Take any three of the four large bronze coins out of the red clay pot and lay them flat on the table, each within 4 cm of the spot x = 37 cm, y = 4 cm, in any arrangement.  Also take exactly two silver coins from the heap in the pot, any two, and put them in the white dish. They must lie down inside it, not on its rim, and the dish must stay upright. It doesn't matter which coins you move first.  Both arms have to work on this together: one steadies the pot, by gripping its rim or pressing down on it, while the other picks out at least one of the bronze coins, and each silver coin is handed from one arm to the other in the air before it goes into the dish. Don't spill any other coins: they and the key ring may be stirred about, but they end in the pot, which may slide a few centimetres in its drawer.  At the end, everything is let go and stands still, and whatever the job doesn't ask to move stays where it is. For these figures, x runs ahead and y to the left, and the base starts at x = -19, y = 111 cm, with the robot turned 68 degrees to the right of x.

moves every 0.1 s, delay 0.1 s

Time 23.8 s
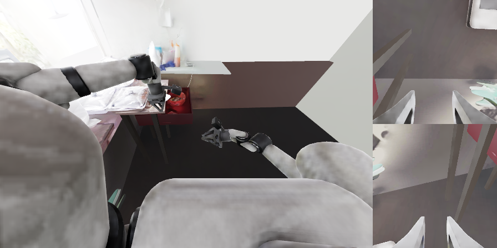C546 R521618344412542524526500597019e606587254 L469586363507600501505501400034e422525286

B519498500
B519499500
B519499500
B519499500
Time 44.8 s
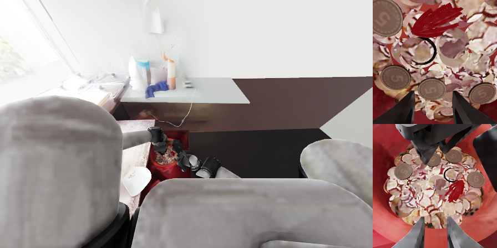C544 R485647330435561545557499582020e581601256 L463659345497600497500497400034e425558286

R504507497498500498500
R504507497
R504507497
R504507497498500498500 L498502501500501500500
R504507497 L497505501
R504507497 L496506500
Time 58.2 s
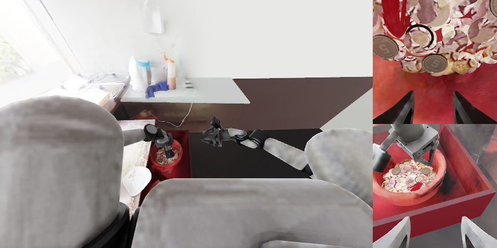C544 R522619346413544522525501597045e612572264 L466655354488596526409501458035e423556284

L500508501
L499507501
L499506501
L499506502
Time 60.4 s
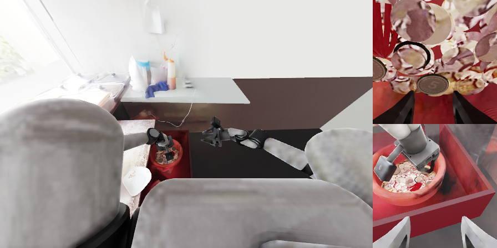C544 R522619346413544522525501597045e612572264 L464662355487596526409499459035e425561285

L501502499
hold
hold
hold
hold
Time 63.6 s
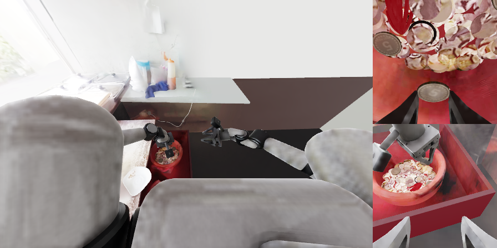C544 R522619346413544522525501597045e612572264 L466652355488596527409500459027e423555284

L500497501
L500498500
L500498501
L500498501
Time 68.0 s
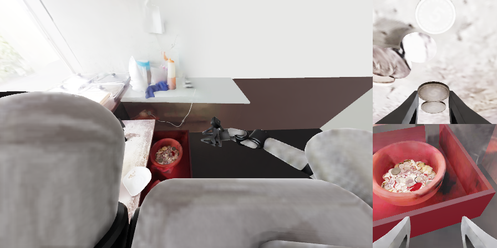C544 R522619346413544522525501597045e612572264 L401625353479596521428500430027e411530269

L498506503
L499503503501499500514
L498500504501499500508
L499500503
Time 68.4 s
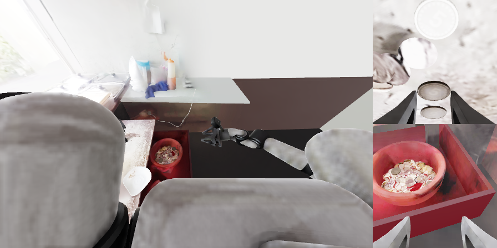C544 R522619346413544522525501597045e612572264 L401627353479595521429500430036e411530269

L499500502
hold
hold
hold
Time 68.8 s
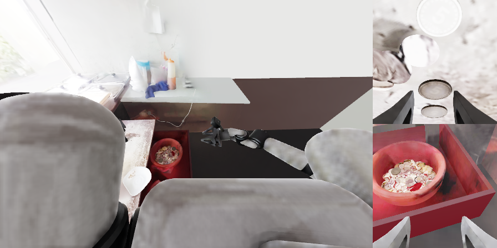C544 R522619346413544522525501597045e612572264 L401627354479595522429500430035e411530269

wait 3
L500496500
L500492500
L502478500501494497500
L504465500501487493500
L511466501501483492500
L519476500501482492500
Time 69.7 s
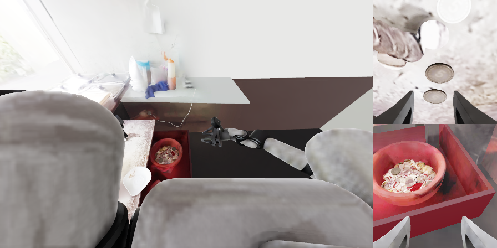C544 R522619346413544522525501597045e612572264 L402617354483596520441507419035e411527267

L532489498500484492500
L538497495500485492500
L526499496499490495500
L526498497499490495500
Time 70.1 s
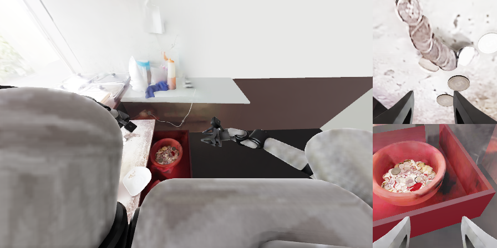C544 R522619346413544522525501597045e612572264 L416615354490598518458513410035e412524266

L530497498500486494500
L530499497500491494500
L531500497500491494500
L533499497500486493500
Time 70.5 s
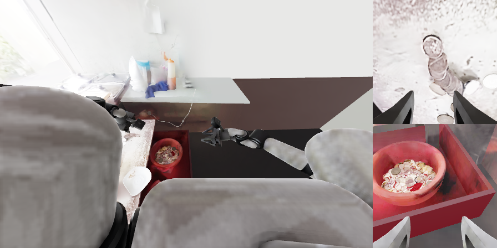C544 R522619346413544522525501597045e612572264 L423615354493598518476516404035e412524266

L531499496500491493500
L532499498500491493500
L534499498500487493500
L530499498500491494500
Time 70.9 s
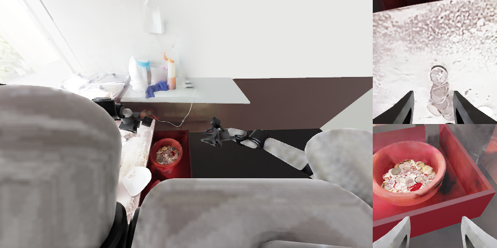C544 R522619346413544522525501597045e612572264 L434615353499598518496518402035e412525268

L534499498500491493500
L535499498500486493500
L530499497500491494500
L535499498501492493500
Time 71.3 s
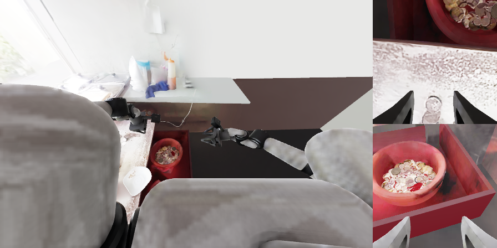C544 R522619346413544522525501597045e612572264 L447615354505598519511518402035e413528271

L535499498501487493500
L530500497500491494500
L534498498500492493500
L534498499500486493500
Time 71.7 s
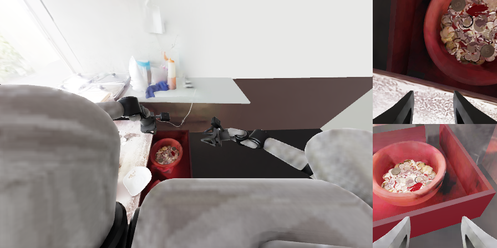C544 R522619346413544522525501597045e612572264 L457615353510597521528517406035e414532275

L530499498500490494500
L534501496500491493500
L534502497500486492500
L528501497500491494500
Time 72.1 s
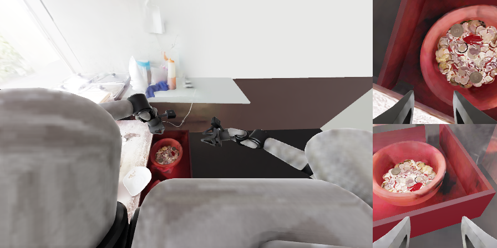C544 R522619346413544522525501597045e612572264 L470615354515596525548515414035e416541279

L527508494499492493500
L522512496500487493500
L523522496500484491500
L521530493499485490500
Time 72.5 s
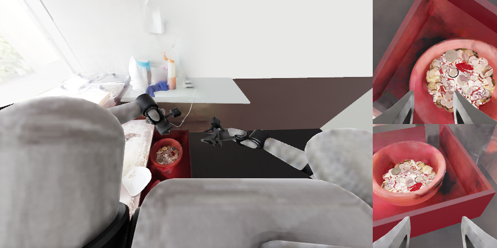C544 R522619346413544522525501597045e612572264 L477619354519593530563512423035e418552280

L511536494498484490500
L505538497499484490500
L503526498500490493500e507533487
L504525497499495496500e508529489
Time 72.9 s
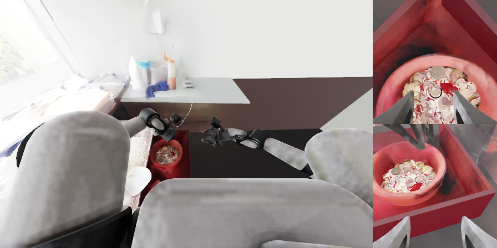C544 R522619346413544522525501597045e612572264 L478633353523591534579504438035e421569277

L503530499500496497500
L506533498499496496500
L502523498499497497500
L504516500
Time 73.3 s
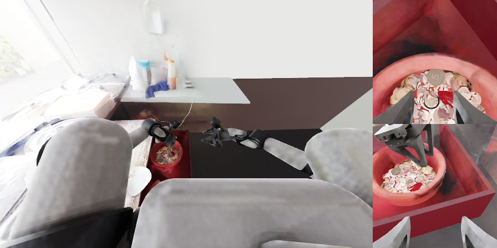C544 R522619346413544522525501597045e612572264 L478644353523591535582501443035e424576274

L504515502e508514495
L504517500e509515495
L505515497
L502511498
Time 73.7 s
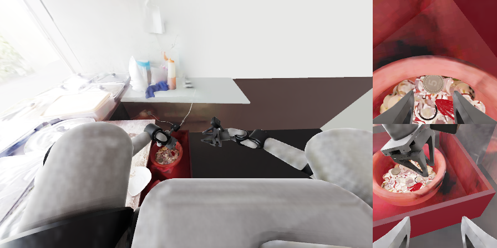C544 R522619346413544522525501597045e612572264 L479650354523591535582501443035e427580272

L503507501
L504505501
L505506499e505507497
L504506499e505508496
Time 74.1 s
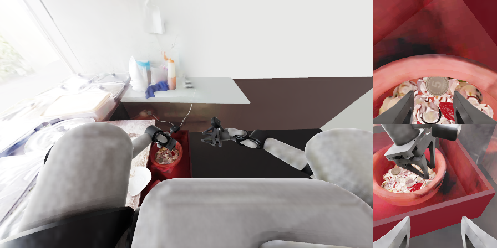C544 R522619346413544522525501597045e612572264 L479653354523590536582502443035e428582272

L505507498
L502502500
hold
L502499500
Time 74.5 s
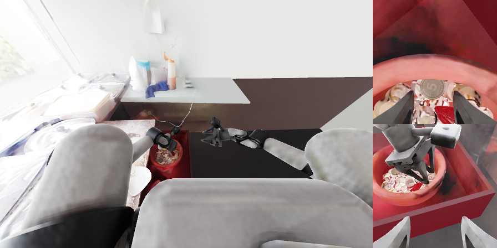C544 R522619346413544522525501597045e612572264 L479655354524591535582501442035e429584271

L501499500
L502498500
L502498500
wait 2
L501504502
L501508503
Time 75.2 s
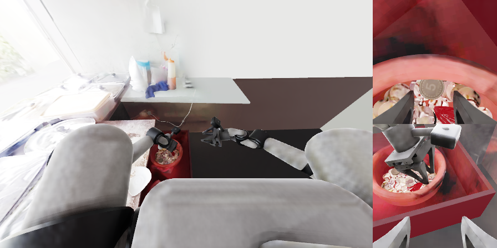C544 R522619346413544522525501597045e612572264 L479656354524590535582501442035e429584271

L500509504
L503508502
L503507503
L503506502
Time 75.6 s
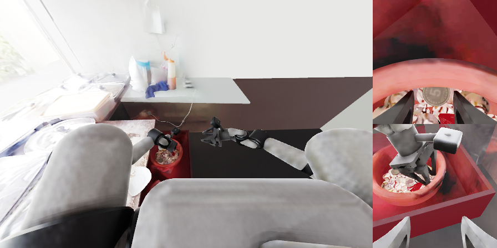C544 R522619346413544522525501597045e612572264 L479659355524591535582501443035e430585272

L502505501
L502505501
L502504501
L502501500
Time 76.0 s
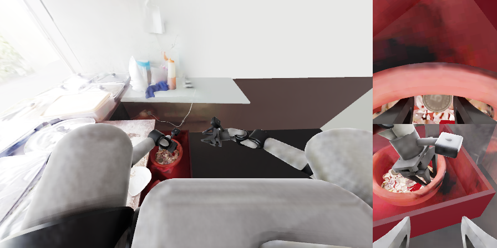C544 R522619346413544522525501597045e612572264 L479661356524591535582500443035e431585272

L502499500
hold
hold
L502499500
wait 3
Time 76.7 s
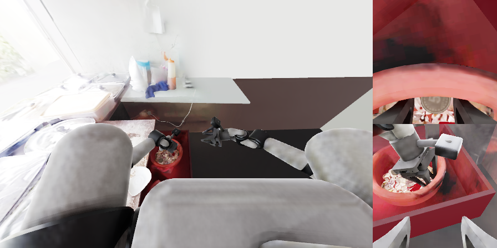C544 R522619346413544522525501597045e612572264 L480661356524590535582500442035e431585272

hold
L501497499
L501495499
L500498499
L500502499
L500502499
L499502498
L499501499
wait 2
L499501499
hold
L499504499
L499507499
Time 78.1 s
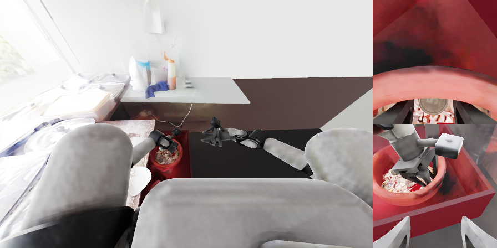C544 R522619346413544522525501597045e612572264 L480661356525590535582500442035e431585272

L500508500
L501506500
L501503500
hold
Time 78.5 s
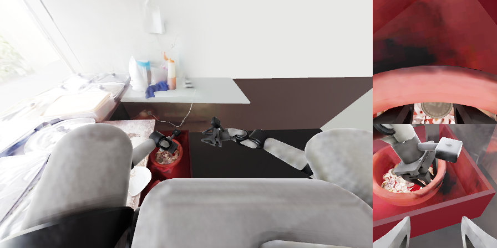C544 R522619346413544522525501597045e612572264 L479663356524590536582501443035e432586273

hold
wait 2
L501500499500500500487
L501500499500500500487
L500500499500500500493
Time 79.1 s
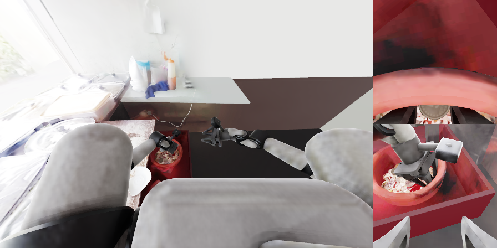C544 R522619346413544522525501597045e612572264 L480663356524590536582501442027e432586272

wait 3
L500497499500500500506
L500495499
L500485497
L499474497
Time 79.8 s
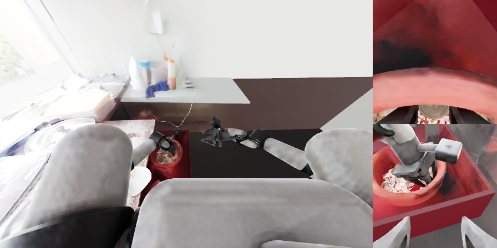C544 R522619346413544522525501597045e612572264 L481662354525590535581500442027e431586272

L497468499
L492467502
L493479502
L496490503
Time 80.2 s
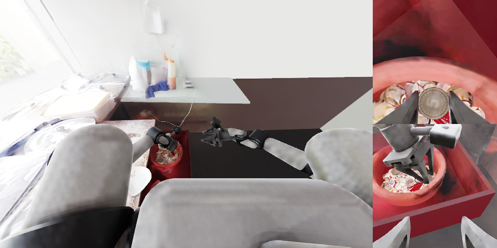C544 R522619346413544522525501597045e612572264 L481652353526590535581500442027e429584271

L497497502
L496497502
L497496502
L497497502
L498497502
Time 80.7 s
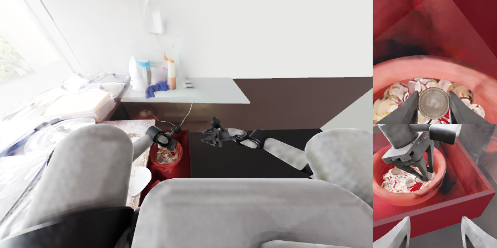C544 R522619346413544522525501597045e612572264 L480652353525590535581500442027e428583271

L499498501
L499498501
L500498501
hold
hold
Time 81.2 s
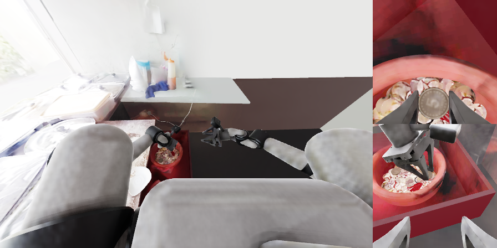C544 R522619346413544522525501597045e612572264 L480652354525590535582500442027e428583271

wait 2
L500476499
L500452499
L500438501501504500500
L500441499500507501500
